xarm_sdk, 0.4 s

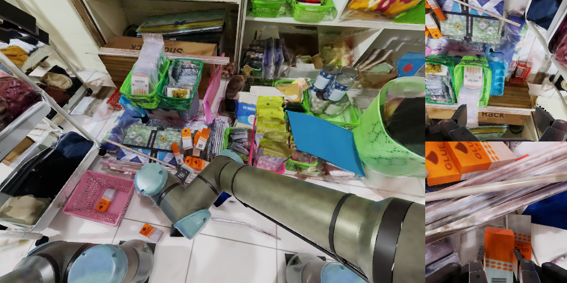R 235 137 59, 12 -9 -99, -48 -88 3, 35. L 440 441 551, 55 0 -84, -1 100 0, 87. Camera 77 0 750, 51 6 -86, 7 -100 -3
right.set_servo_cartesian([234.8, 137.0, 59.1, 178.5, -8.5, -28.6])
right.set_gripper_position(344)
left.set_servo_cartesian([440.0, 440.7, 550.9, 180.0, 33.2, -179.7])
left.set_gripper_position(846)

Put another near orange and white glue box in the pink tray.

right.set_servo_cartesian([233.3, 145.4, 87.6, 178.9, -8.5, -28.7])
right.set_gripper_position(341)
left.set_servo_cartesian([439.8, 440.7, 550.7, 179.9, 33.3, -179.7])
left.set_gripper_position(847)
